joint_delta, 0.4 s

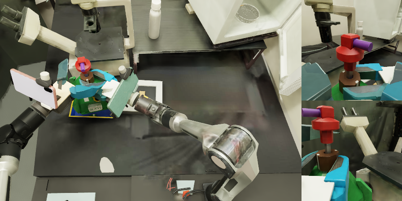R joints 39 104 -58 -23 -48 155, 416 150 231, 61 80 3, 80 -61 -1, 38. L joints 17 73 -47 80 -54 71, 417 148 280, 77 -63 -6, -63 -78 2, 27. Camera -2 10 846, 45 -10 -89, -12 -99 5

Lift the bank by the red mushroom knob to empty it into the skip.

R498502500492506505490 L500489491497507497499
